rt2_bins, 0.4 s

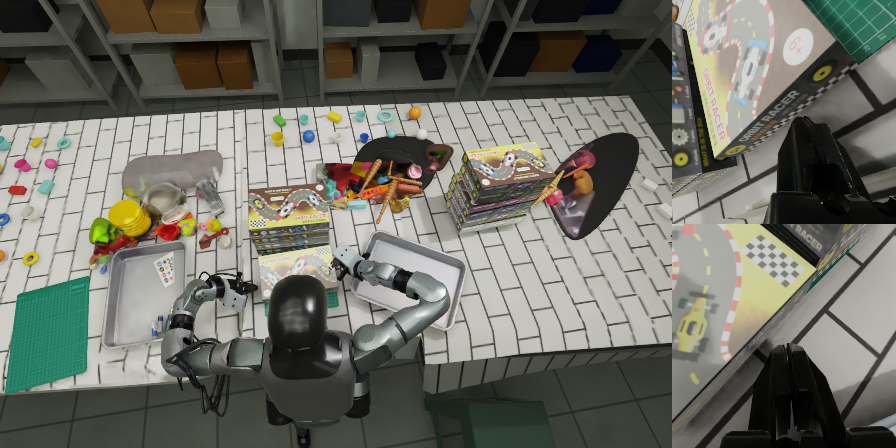R 303 -87 28, 50 49 -71, 76 -64 10, 0. L 228 178 23, 25 -73 -63, -70 32 -64, 0. Camera -146 -48 1065, 49 -2 -87, -3 -100 1

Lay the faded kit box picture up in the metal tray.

0 128 128 128 128 128 128 255 128 128 129 127 127 128 255
